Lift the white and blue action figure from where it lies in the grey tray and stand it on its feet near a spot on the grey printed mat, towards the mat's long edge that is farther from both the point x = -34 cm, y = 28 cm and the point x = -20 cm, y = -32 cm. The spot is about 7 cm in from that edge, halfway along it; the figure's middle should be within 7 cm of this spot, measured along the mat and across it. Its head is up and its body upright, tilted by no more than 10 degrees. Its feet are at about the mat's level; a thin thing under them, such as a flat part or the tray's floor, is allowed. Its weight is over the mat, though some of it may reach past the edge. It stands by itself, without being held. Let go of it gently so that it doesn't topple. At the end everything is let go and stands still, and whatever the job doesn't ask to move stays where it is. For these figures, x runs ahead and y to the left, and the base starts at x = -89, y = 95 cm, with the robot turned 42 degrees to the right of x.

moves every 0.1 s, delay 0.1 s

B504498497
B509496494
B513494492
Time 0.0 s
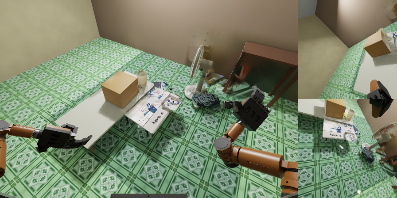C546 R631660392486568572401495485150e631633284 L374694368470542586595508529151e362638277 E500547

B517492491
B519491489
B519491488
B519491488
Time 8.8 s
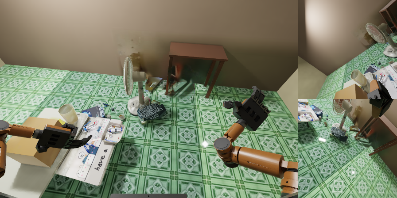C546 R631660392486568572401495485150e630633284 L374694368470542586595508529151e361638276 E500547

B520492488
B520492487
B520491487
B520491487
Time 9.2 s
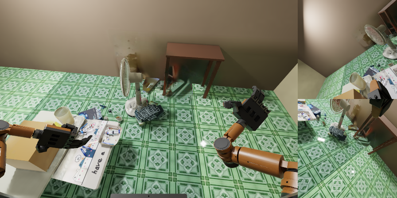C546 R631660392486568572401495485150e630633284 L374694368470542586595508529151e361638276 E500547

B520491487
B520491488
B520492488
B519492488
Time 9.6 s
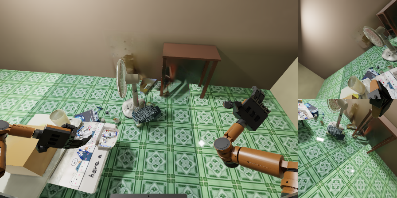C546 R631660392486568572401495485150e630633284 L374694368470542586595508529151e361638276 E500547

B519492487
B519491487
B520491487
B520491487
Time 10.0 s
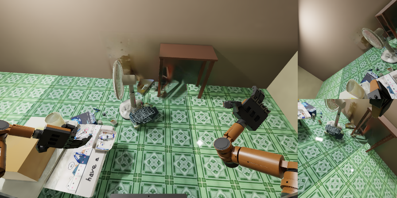C546 R631660392486568572401495485150e630633284 L374694368470542586595508529151e361638276 E500547

B520492488
B520492488
B520492488
B520492487
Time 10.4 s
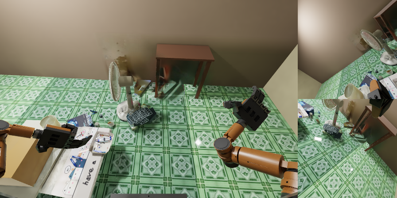C546 R631660392486568572401495485150e631633284 L374694368470542586595508529151e361638276 E500547

B520491487
B515493490
B510495493
B506497495
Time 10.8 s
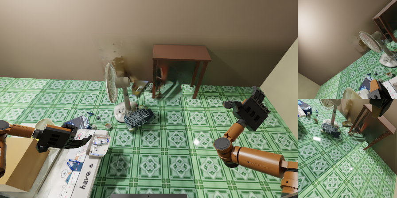C546 R631660392486568572401495485150e630633283 L374694368470542586595508529151e361638275 E500547

hold
hold
hold
hold
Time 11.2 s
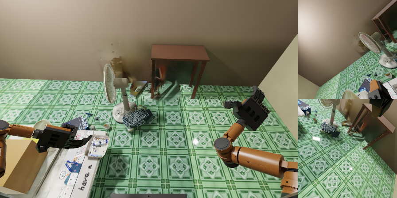C546 R631660392486568572401495485150e630634284 L374694368470542586595508529151e361639276 E500547

hold
R500507500e500507500 L500507500e500507500
R500514500e500514500 L500514500e500514500
R500518500e499516500 L500518500e500516500
R500517500e500516500 L500517500e500516500
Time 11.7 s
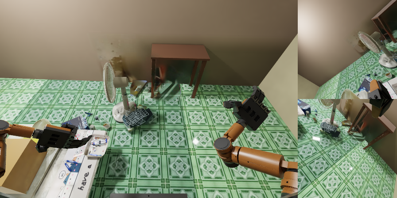C546 R631660392486568572401495485150e631634284 L374694368470542586595508529151e361638276 E500547

R500517500e500518500 L500517500e500518500
R500517500e500518500 L500518500e500518500
R500518500e500517500 L500518500e500518500
R500518500e500517500 L500517500e500518500
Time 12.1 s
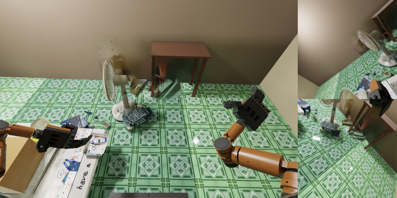C546 R631660392485568572401495485150e630633284 L374694368470542586595508529151e361638276 E500547

R500518500e500518500 L500517500e500518500
R500517500e500518500 L500518500e500518500
R500517500e500517500 L500518500e500517500
R500518500e500517500 L500518500e500517500
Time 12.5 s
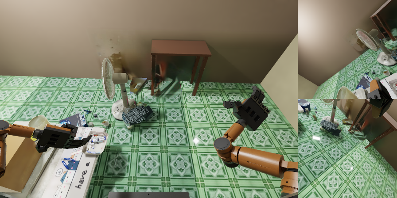C546 R631660392485568572401495485150e630634284 L374694368470542586595508529151e361638276 E500547

R501518500e500518500 L500518500e500518500
R500518500e500518500 L500518500e500518500
R500518500e500518500 L500517500e500518500
R500517500e500517500 L500517500e500517500
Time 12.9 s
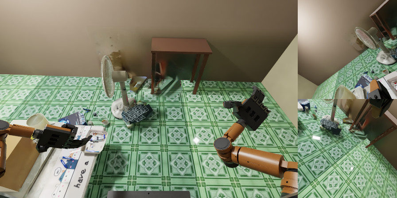C546 R631660392486568572401495485150e630633284 L374694368470542586595508529151e361638276 E500547

R500517500e500517500 L500518500e500517500
R500518500e500518500 L500518500e500518500
R500518500e500518500 L500518500e500518500
R500518500e500518500 L500517500e500518500
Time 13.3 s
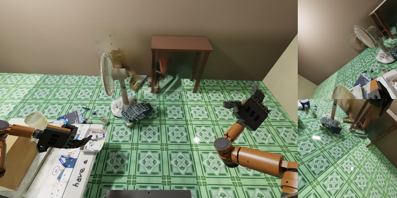C546 R631660392486568572401495485150e630633284 L374694368470542586595508529151e361638276 E500547

R500518500e500517500 L500517500e500518500
R500511500e500511500 L500512500e500511500
R500505500e500505500 L500506500e500505500
R500503500e500503500 L500503500e500503500
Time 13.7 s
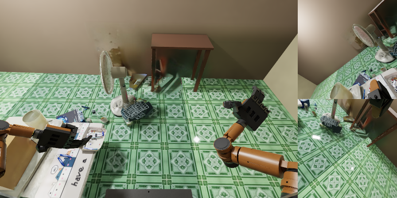C546 R631661392485568572401495485150e630634284 L374694368470542586595508529151e361638276 E500547

R500503500e501504500 L500502500e500504500
R500503500e502505500 L500502500e500505500
R500503500e502506500 L500503500e500506500
R500503500e501505499 L500504500e500505500
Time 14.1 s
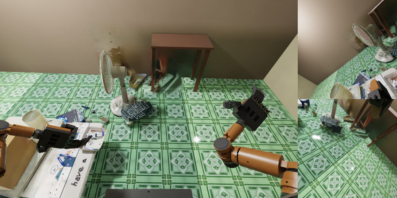C546 R631661392485568572401495485150e630633284 L374694368470542586595508529151e361638276 E500547

R500502500e501504500 L500503500e500503500
R500503500e501504500 L500503500e499504500
R500503500e502505500 L500502500e499505500
R500502500e503506500 L500502500e500506500
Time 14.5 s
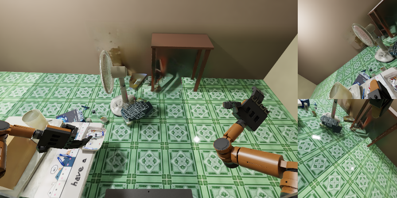C546 R631661392486568572401495485150e630633284 L374694368470542586595508529151e361638276 E500547

R501503500e501505499 L500504500e500505500
R501503500e500504499 L500503500e500503500
R500502500e501503500 Le500503500
Re502503500 Le500503500
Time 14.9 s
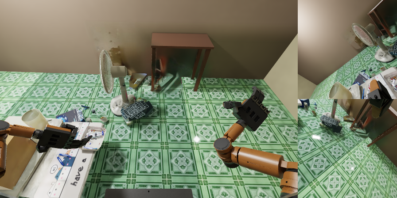C546 R631661392485568572401495485150e630633284 L374695368470542586595508529151e361638276 E500547

Re502503500 Le500503499
Re502503500 Le499503499
Re502503500 Le500503500
hold
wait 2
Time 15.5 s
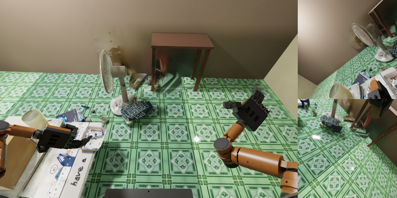C546 R631661392485568572401495485150e630633284 L374695368470542586595508529151e361638277 E500547

hold
Le500500500
L501500503500499498500e500500502
L503499506500499496500e500500506
L504499510500498495500e500499509
L505498513500497494500e500499511
L506497516501497492500e500498514
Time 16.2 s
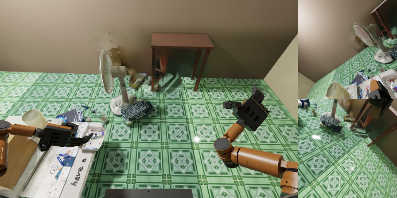C546 R631661392486568572401495485150e630633284 L376694372471544585595501532151e361637280 E500547

L507497518501497490500e500497517
L507496521500496489500e499496519
L507494523500495489500e499495520
L507493525500494488500e500494522
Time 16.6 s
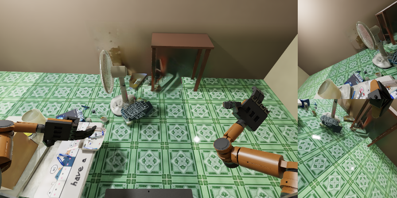C546 R631661392486568572401495485150e630633284 L379692381473549583591485538151e361636288 E500547

L506492527500493486500e500493524
L505491528500493486500e500491526
L504490530500492486500e500490527
L504488531499491485500e500489527
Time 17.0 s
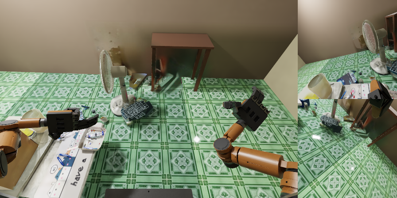C546 R631661392485568572401495485150e630633284 L381689393475554580581467548151e361632298 E500547

L502488530499491484500e499487528
L500488530499490485500e499485528
L499488529498489485500e500485526
L498488528497489485500e500482527
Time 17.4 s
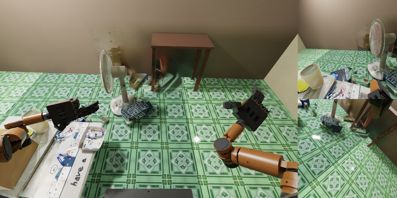C546 R631661392485568572401495485150e630633284 L382684406477562575563451560151e361626310 E500547

L497489527497488486500e500481527
L495489526497488486500e499480526
L495490522496488486500e497476528
L494490521495487485500e498477524
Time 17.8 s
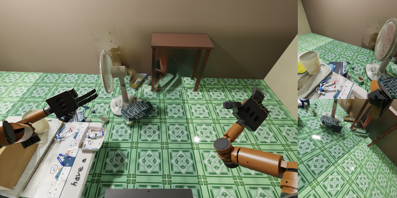C546 R631661392485568572401495485150e630633284 L380679417478571567538443573151e361617321 E500547

L494494516494488487500e498477522
L494492514494487487500e498475523
L495494510493488488500e498475520
L495496506493489490500e497476518
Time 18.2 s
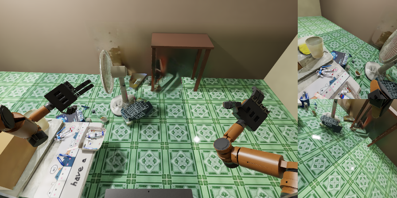C546 R631661392485568572401495485150e630633284 L377677422481582555512447584151e360607330 E500547

L496496504493489490500e497476516
L498497501492489490500e497476514
L498497497492489490500e497476514
L499497495492490491500e497477512
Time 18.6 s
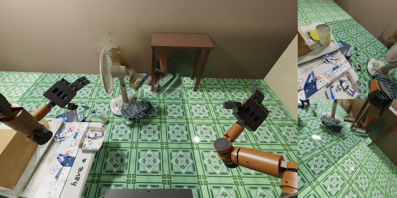C546 R631661392485568572401495485150e630633284 L376676422486590541490457590151e359597337 E500547

L501498492492491492500e497478510
L502498490492492493500e497480509
L502499490493493494500e497482507
L503498490493494494500e497483506
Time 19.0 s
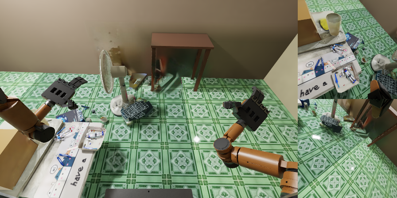C546 R631661392485568572401495485150e630633284 L376676418491595528474470592151e358588341 E500547

L504498489493495495500e497484505
L504498490495496496500e497487504
L503499491496496496500e498490503
L502499492496497497500e499491502
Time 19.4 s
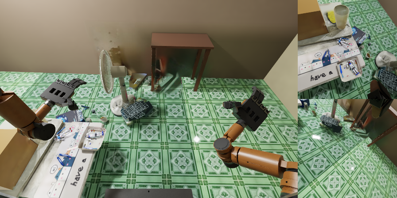C546 R631661392485568572401495485150e630633284 L377675413496598519466480592151e357582342 E500547

L502499495497498498500e499492502
L502499498e499496501
Le500499500
hold
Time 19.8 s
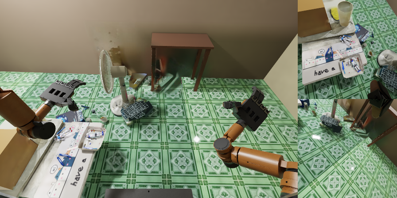C546 R631661392485568572401495485150e630634284 L378675412497599517464483592151e357581343 E500547

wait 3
R500508500e500507500 L500507500e500506500
R500515500e500514500 L500514500e500513500
R500518500e500518500 L500518500e500517500
R500517500e500518500 L500518500e500517500
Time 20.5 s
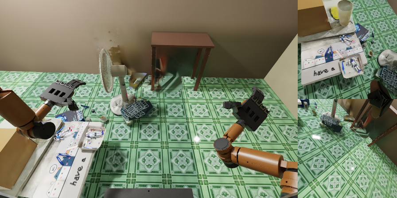C546 R631661392485568572401495485150e630633284 L378675412497599517464483592151e357580343 E500547

R500517500e500518500 L500518500e500517500
R500518500e500518500 L500518500e500517500
R500518500e500517500 L500517500e500516500
R500518500e500517500 L500517500e500516500
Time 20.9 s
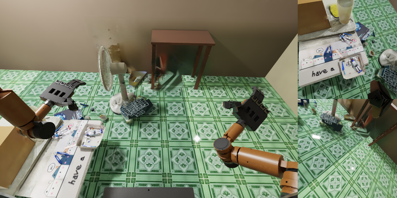C546 R631661392485568572401495485150e630633284 L378675412497599517464483592151e357580343 E500547

R500518500e500517500 L500518500e500517500
R500518500e500518500 L500518500e500517500
R500517500e500518499 L500518500e500517500
R500517500e500518500 L500518499e500517500
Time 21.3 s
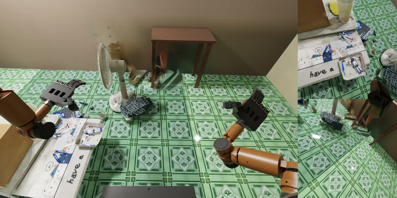C546 R631661392486568572401495485150e630633284 L378675412497599517464483592151e357580343 E500547

R500518500e500517500 L500517500e500516500
R500518500e500517500 L500518500e500517500
R500518500e500518500 L500518500e500517500
R500518500e500518500 L500517500e500516500
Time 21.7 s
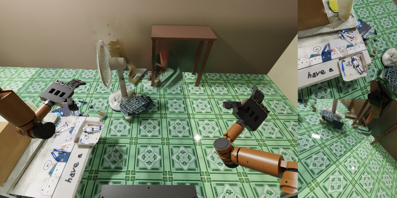C546 R631661392485568572401495485150e630633284 L378675412497599517464483592151e357580343 E500547

R500518500e500518500 L500518500e500517500
R500517500e500517500 L499518500e500517500
R500518500e500517500 L499518500e499517500
R500518500e500518500 L500517500e499516500
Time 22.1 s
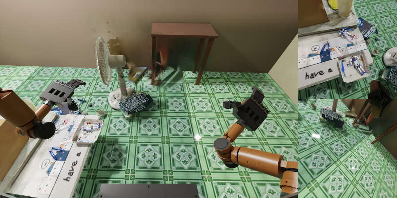C546 R631661392485568572401494485150e630633284 L378675412497599517464483592151e357580343 E500547

R500518500e500518499 L500517500e500516500
R500518500e500518500 L500518500e500517500
R500518499e501517500 L500518500e500517500
R500517500e500517500 L500518500e500517500
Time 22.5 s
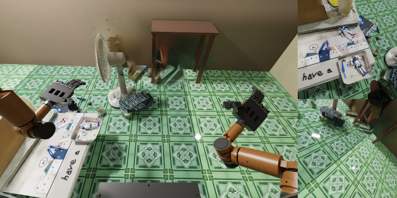C546 R631661392485568572401495485150e630633284 L378674412497599517464483592151e356580343 E500547

R500517500e500518500 L500518500e500517500
R500518500e500518500 L500518500e500517500
R500518500e500518500 L500518500e500517500
R500518500e500517500 L500517500e500516500
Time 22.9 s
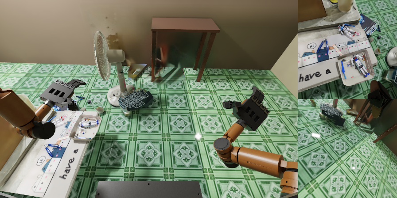C546 R631661392485568572401495485150e630633284 L378675412497599517464483592151e356580343 E500547

R500518500e500517500 L500517500e500516500
R500518500e500518499 L500518500e500517500
R500518500e500518499 L500518500e500517500
R500518500e500517500 L500518500e500517500
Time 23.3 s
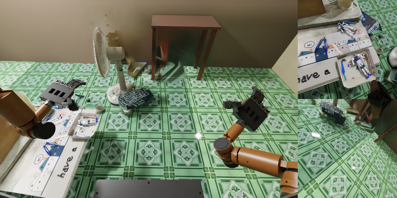C546 R631661392486568572401495485150e630633284 L378675412497599517464483592151e356580343 E500547

R500518500e500517500 L500518500e500517500
R500518500e500518500 L500517500e500517500
R500517500e500518500 L500517500e500516500
R500517500e500518500 L500518500e500517500
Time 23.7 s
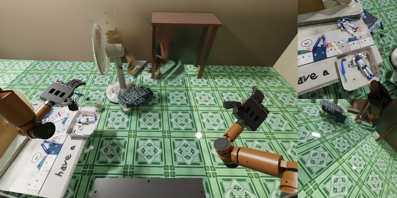C546 R631661392486568572401495485150e630633284 L378675412497599517464483592151e356580343 E500547

R500518499e500518500 L500518500e500517500
R500518499e500517500 L500518500e500517500
R500518500e500517500 L500517500e500517500
R500518500e500518500 L500517500e500516500
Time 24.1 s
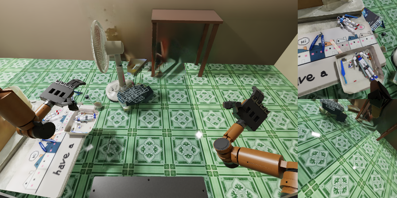C546 R631661392485568572401495485150e630633284 L378675412497599517464483592151e356580343 E500547

R500518500e500518500 L500518500e500517500
R500518500e500518500 L500518500e500517500
R500518500e500518500 L500518500e500517500
R500517500e500518500 L500518500e500517500
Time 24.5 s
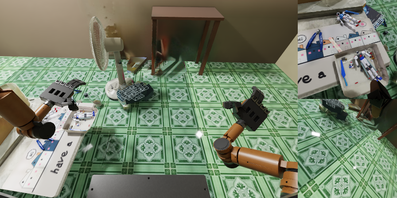C546 R631661392485568572401495485150e630633284 L378675412497599517464483592151e356580343 E500547

R500517500e500517500 L500518500e500517500
R500518500e500517500 L500517500e500516500
R500518500e500518500 L500517500e500516500
R500518500e500518500 L500518500e500517500
